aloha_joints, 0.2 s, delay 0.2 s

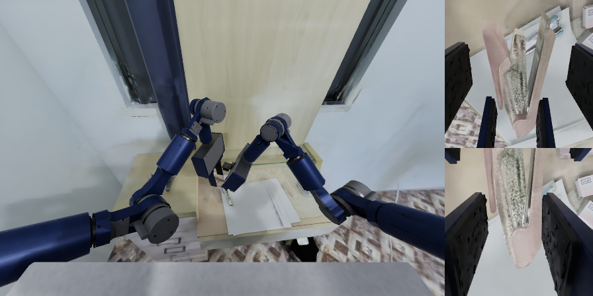R joints -43 94 56 -89 37 108 -16, 482 -22 147, 14 34 -93, 92 -40 -1, 30. L joints -138 -133 106 -62 5 118 -109, 501 21 155, -7 -16 -98, 93 -38 -1, 55. Torso joints 406. Base. Camera 117 0 657, 75 0 -66, 0 -100 0
[-2.407, -2.329, 1.850, -1.076, 0.084, 2.063, -1.905, 0.64, -0.745, 1.640, 0.974, -1.553, 0.645, 1.885, -0.287, 0.35, 0.406, 0.000, 0.000, 0.000]

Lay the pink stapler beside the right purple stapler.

[-2.376, -2.329, 1.864, -1.076, 0.093, 2.044, -1.902, 0.30, -0.745, 1.640, 0.973, -1.553, 0.645, 1.886, -0.289, 0.22, 0.406, 0.000, 0.000, 0.000]
